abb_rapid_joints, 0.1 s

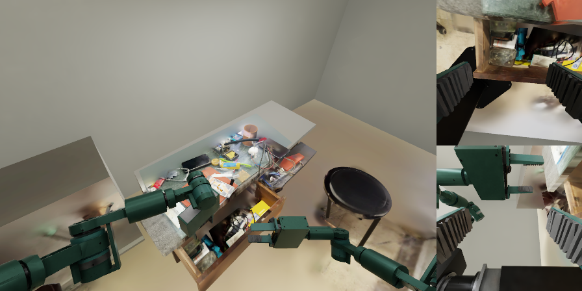R joints -82 70 63 -48 134 74 -42, 378 -119 192, 0 100 0, 1 0 -100, 80. L joints 35 105 -28 -43 -40 85 -113, 427 61 129, 1 -1 -100, 74 -67 1, 80. Torso joints 61. Base. Camera 59 -1 892, 74 0 -68, 0 -100 0
T_ROB_R: MoveAbsJ [-81.6,69.6,63.3,-48.2,133.6,74.5,-42.1], vmax, fine, tool0;
T_ROB_R: g_MoveTo 80.0;
T_ROB_L: MoveAbsJ [35.5,105.0,-28.5,-42.6,-40.5,85.2,-113.3], vmax, fine, tool0;
T_ROB_L: g_MoveTo 80.0;
Set_torso [61.0];
Set_base [0.0,0.0,0.0];

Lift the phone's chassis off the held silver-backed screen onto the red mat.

Set_base [8.9,-5.0,0.4];
